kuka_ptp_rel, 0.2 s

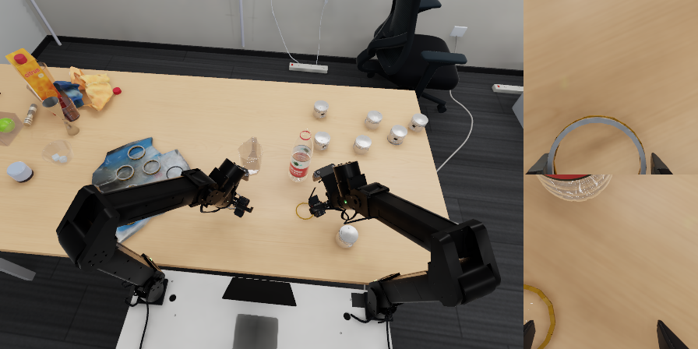R joints 25 78 40 -18 -1 -7, 294 -172 41, 46 24 -86, 49 -87 1, 72. L joints -39 83 48 -29 -8 -13, 264 113 48, 38 -18 -91, -42 -91 0, 58. Camera -158 1 867, 54 3 -84, 6 -100 1

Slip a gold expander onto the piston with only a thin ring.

R: PTP_REL {A1 4.02, A2 -0.68, A3 -1.03, A4 -0.16, A5 1.00, A6 1.67}
R: GRIP(72.2)
L: GRIP(45.3)
